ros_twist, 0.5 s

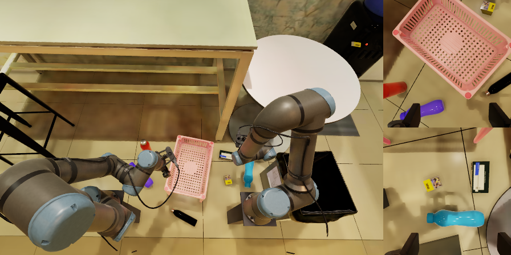R 366 -400 477, 0 0 -100, 98 -19 0, 88. L 215 100 628, 22 -15 -96, -86 -50 -11, 79. Camera -124 -24 1691, 48 -2 -88, 1 -100 2

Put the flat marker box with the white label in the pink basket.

right_twist: {linear: {x: 0.074, y: 0.013, z: -0.270}, angular: {x: 0.00, y: 0.00, z: 0.00}}
right_gripper: {position: 0.088}
left_twist: {linear: {x: -0.124, y: -0.069, z: -0.252}, angular: {x: 0.17, y: -0.02, z: -0.60}}
left_gripper: {position: 0.080}
